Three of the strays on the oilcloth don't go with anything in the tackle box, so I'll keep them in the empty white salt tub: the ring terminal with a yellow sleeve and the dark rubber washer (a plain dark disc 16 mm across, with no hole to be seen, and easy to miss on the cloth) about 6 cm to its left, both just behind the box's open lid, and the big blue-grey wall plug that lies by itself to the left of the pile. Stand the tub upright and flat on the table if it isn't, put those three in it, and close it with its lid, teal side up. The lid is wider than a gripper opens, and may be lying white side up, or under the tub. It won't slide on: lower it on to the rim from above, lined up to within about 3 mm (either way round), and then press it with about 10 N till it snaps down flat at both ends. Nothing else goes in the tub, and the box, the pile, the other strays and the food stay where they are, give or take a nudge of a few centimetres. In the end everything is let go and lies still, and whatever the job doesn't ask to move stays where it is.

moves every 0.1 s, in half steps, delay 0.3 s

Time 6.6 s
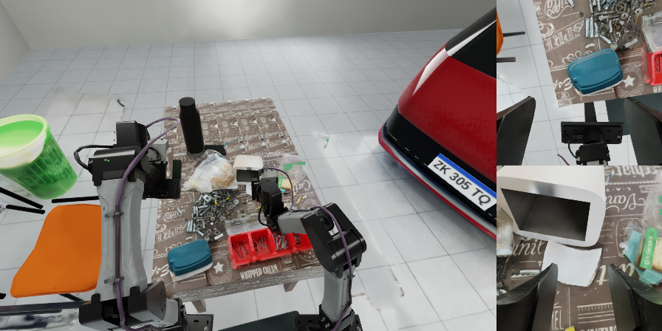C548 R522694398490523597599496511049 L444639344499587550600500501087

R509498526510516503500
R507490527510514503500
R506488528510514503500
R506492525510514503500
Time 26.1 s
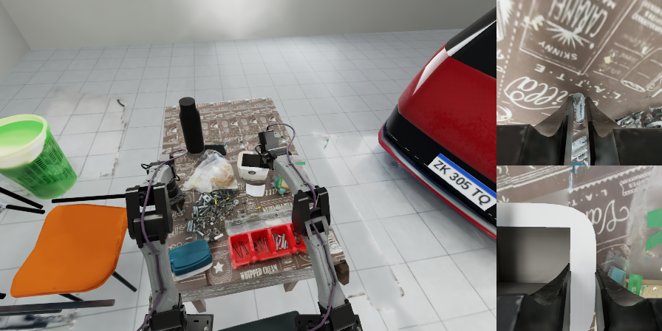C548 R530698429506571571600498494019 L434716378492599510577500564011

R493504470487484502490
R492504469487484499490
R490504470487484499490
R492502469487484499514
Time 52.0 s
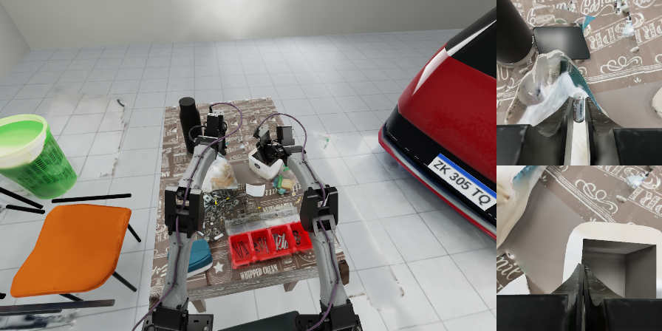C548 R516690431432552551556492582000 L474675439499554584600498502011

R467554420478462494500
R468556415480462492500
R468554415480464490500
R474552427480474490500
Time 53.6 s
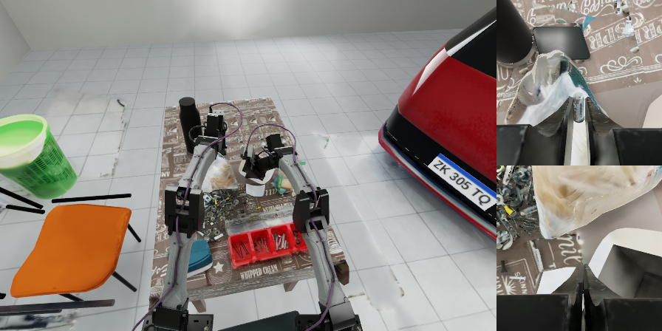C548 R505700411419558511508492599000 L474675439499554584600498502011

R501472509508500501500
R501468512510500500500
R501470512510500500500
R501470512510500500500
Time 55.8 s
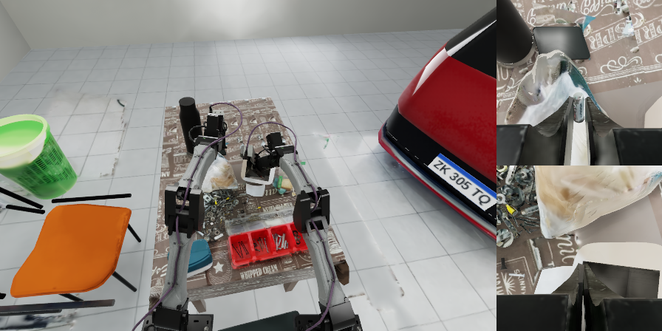C548 R505697411419558512507488599000 L474675439499554584600498502011

R500510497
R500510497
R500510497
R500510497
R499514491
R498518487
R498518484
R497510490
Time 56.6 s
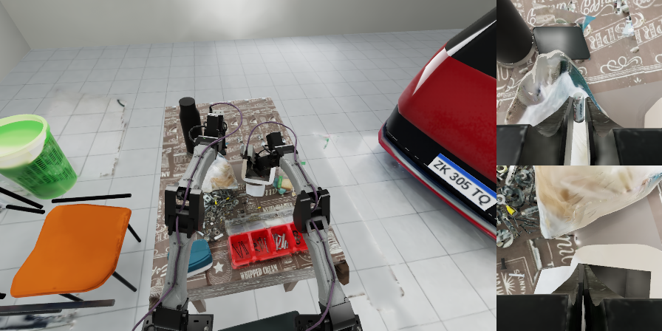C548 R505697411419558512507488599000 L474675439499554584600498502011

R495496496508500501500
R493486500512500503500
R490482503515500504500
R487478502517500503500
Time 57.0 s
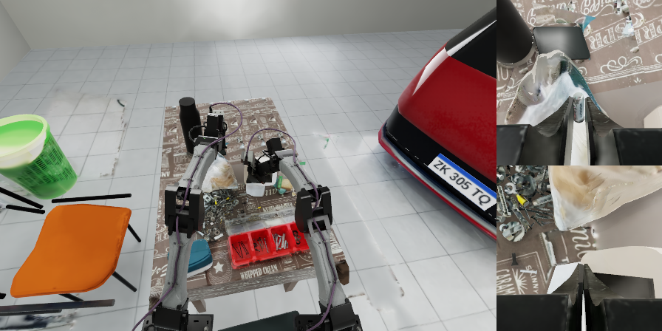C548 R506704406420560508507495600000 L474675439499554584600498502011

R486480498514500502500
R484486492510500503500
R485492489507500503500
R486496488
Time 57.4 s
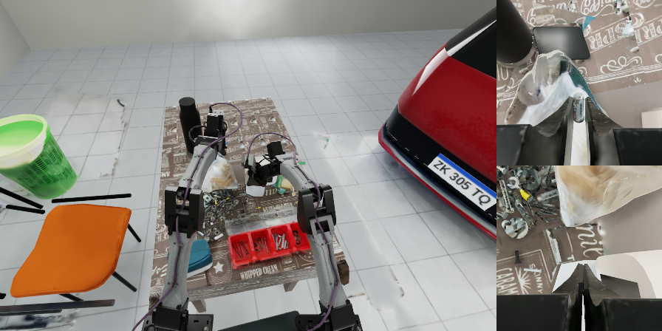C548 R506705404420559511507492599000 L474675439499554584600498502011

R486496488
R486492488
R485490486
R485490486
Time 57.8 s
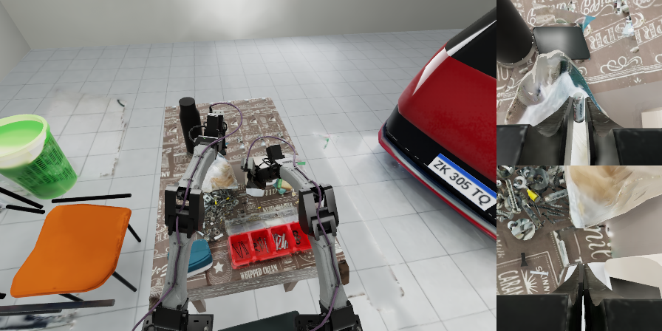C548 R505708402420558511507491599000 L474675439499554584600498502011

R485492486
R486492488
R489492491
R489490495
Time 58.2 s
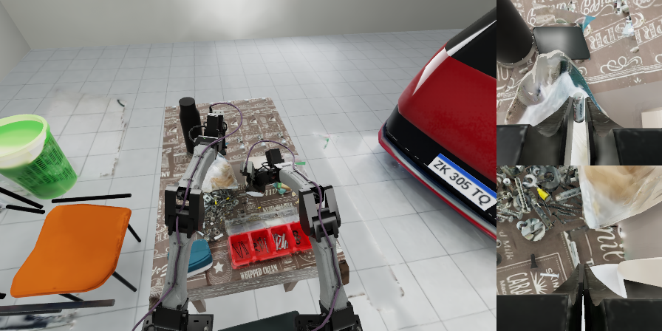C548 R505709398419558511507491599000 L474675439499554584600498502011

R492472489506506501500
R492456479505512504500
R495444476506520505514
R495438486509524506505
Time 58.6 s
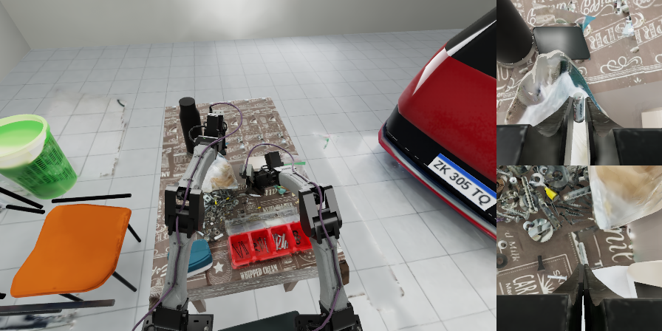C548 R504710397420558512507490599000 L474675439499554584600498502011

R503446500511534509506
R510458507510544510500
R518468511510552510508
R520466520511554512506
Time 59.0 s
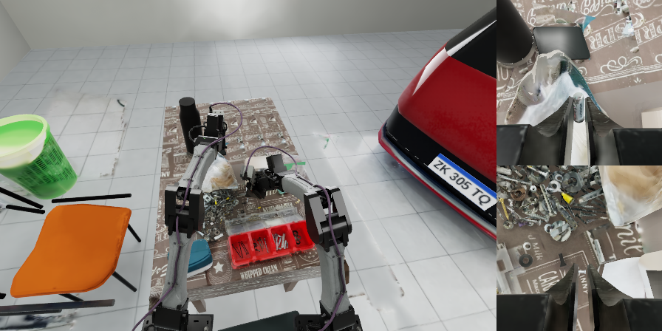C548 R505704391420557521517489598003 L474675439499554584600498502011

R522458526515556514509
R522452531518558514506
R524452530518558514508
R525452531518558514505
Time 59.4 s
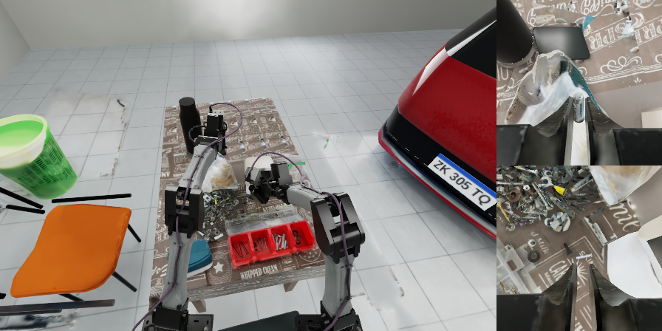C548 R510703388426555539541490591013 L474675439499554584600498502011

R527454530518560514508
R530456530518560514506
R531458529518560514508
R532458531518562514505
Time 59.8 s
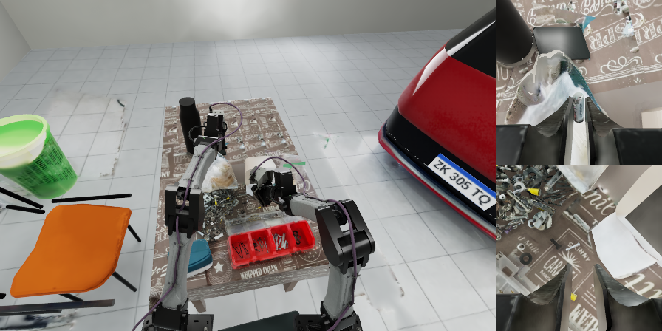C548 R515701389437551559563488577023 L474675439499554584600498502011

R534462530519562516506
R534464530521562515500
R534466530521562515500
R537466530521564515500
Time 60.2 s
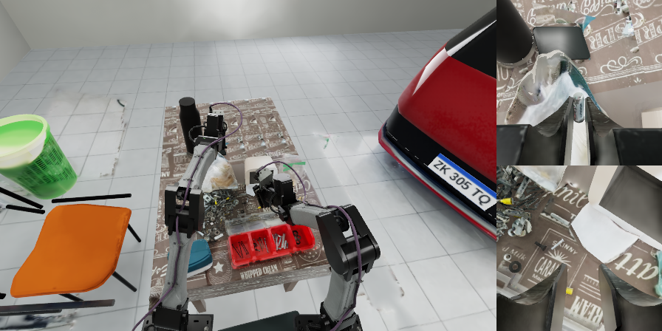C548 R519699389453547575581489557032 L474675439499554584600498502011

R537466530519564516505
R538472529519564516505
R539480526518562514506
R536490523515558514500
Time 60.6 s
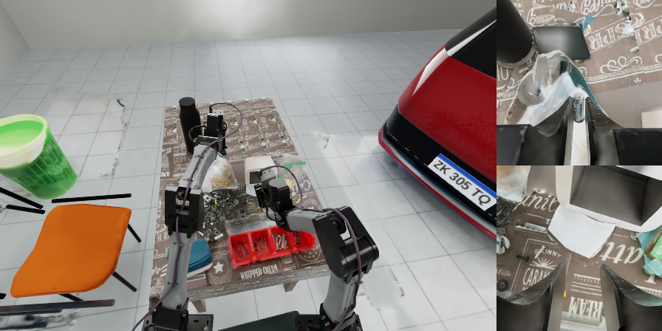C548 R523698391473541587594490534036 L474675439499554584600498502011

R531498519513550511500
R530506518510546510500
R527506520509546509500
R521502519509540509500
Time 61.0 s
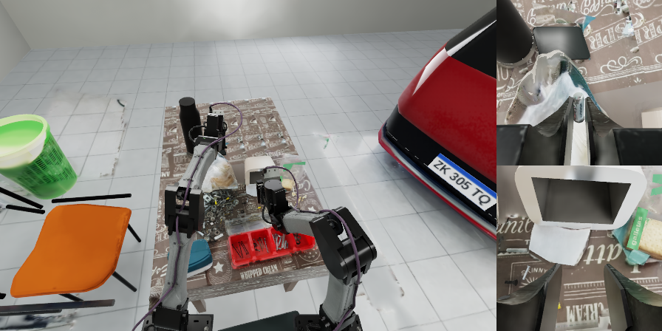C548 R527696393494535593599493509041 L474675439499554584600498502011

R515496521510534507500
R514498519509530506500
R510500517508524504500
R503502515505516504500
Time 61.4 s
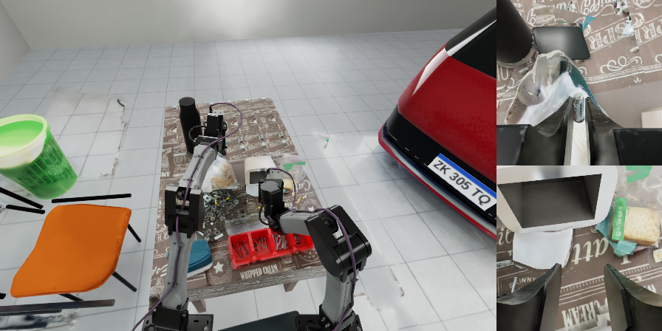C548 R531697394508534594600496493041 L474675439499554584600498502011

R499500513504512502500
R498500514504510502500
R498500514503508500500
R497502512503508500500
